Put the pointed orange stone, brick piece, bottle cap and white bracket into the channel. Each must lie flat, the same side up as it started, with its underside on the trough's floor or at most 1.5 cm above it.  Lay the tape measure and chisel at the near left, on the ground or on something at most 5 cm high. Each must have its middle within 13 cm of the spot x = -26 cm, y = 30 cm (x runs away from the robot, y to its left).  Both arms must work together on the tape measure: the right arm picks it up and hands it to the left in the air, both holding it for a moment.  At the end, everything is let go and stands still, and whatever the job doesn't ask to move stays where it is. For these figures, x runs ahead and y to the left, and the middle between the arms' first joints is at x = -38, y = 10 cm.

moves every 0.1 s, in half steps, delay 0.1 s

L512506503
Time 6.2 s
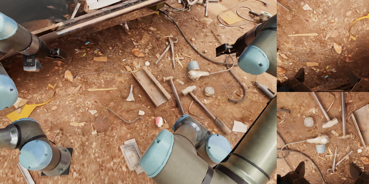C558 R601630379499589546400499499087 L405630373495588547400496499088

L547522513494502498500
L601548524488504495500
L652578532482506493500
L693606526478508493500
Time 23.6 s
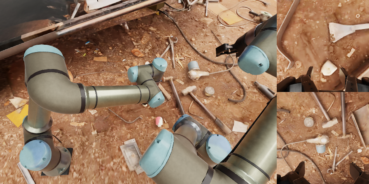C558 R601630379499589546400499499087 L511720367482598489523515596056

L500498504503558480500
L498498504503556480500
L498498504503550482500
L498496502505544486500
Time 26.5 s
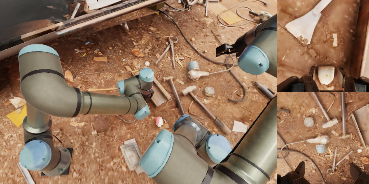C558 R601630379499589546400499499087 L510732368500600500578499562048

L500500500500500500460
L498500500500500500466
L500500500498500500466
L498500500500502500466
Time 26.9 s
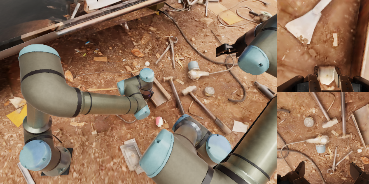C558 R601630379499589546400499499087 L510732368500600500578500562034

L500492500
L500486500
L500474500
L502470500
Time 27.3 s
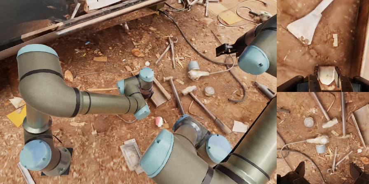C558 R601630379499589546400499499087 L510731368500600500579500562034

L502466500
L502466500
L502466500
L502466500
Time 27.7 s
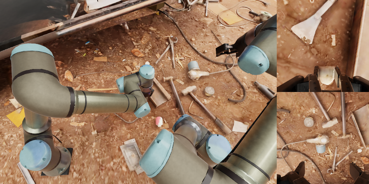C558 R601630379499589546400499499087 L510725368500600500579500562032

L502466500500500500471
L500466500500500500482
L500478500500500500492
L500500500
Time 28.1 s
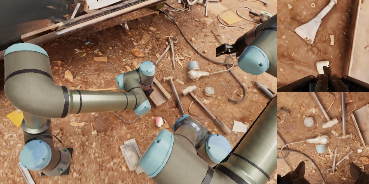C558 R601630379499589546400499499087 L510719368500600500579500562000

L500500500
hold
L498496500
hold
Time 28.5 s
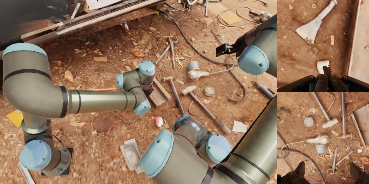C558 R601630379499589546400499499087 L510719368500600500579500562000

hold
L500502496500492500540
L498506494500482500540
L498510492500484500540
